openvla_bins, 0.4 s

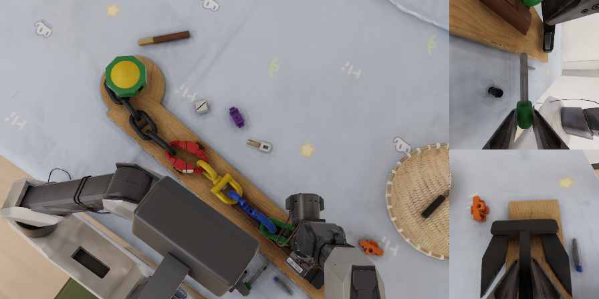R 196 237 1110, 21 30 93, -66 75 -9, 14. L 41 315 1107, 56 67 49, 48 22 -85, 20. Camera 1190, 0 -18 -98

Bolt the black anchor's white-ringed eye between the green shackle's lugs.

128 128 128 129 127 128 0 128 128 128 128 128 128 0
